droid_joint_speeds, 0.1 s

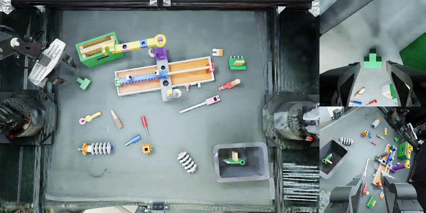R joints -2 -64 31 2 77 135, -5 -297 344, -1 70 -71, 72 50 48, 28. L joints 58 -16 53 -19 52 -79, 146 305 55, -14 -22 -97, 85 -53 0, 42. Camera -5 -7 717, 7 1 -100, 1 -100 0

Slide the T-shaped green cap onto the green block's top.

[0.00, -0.01, 0.02, 0.01, -0.01, 0.02, 0.55, -0.03, 0.06, 0.05, -0.03, -0.12, 0.02, 0.35]
